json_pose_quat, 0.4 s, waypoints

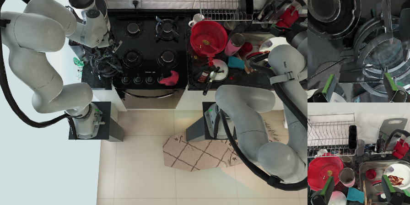R 352 -612 439, 84 0 -55, 0 -100 -1, 90. L 414 298 101, 0 0 -100, -87 50 0, 91. Camera -249 9 1227, 27 -1 -96, 0 -100 1
{"right": {"position": [0.352, -0.612, 0.439], "rotation": [0.004, -0.880, 0.003, -0.475], "gripper": 0.090}, "left": {"position": [0.414, 0.298, 0.101], "rotation": [0.000, -0.501, 0.866, 0.000], "gripper": 0.091}}

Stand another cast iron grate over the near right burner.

{"left": {"position": [0.415, 0.298, 0.101], "rotation": [0.001, -0.501, 0.865, -0.001], "gripper": 0.051}}
